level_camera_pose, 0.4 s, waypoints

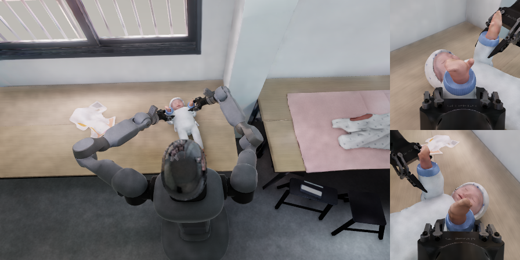R -63 1271 835, -73 67 13, 17 0 99, 54. L -194 1275 785, 47 67 58, 78 0 -63, 63. Camera 1406, -2 89 45, 100 2 0
R484818459427567513517500599054 L452819446547567558578500437063

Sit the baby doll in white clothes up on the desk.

R484818459427567513517500599013 L451819446547567558578500437022
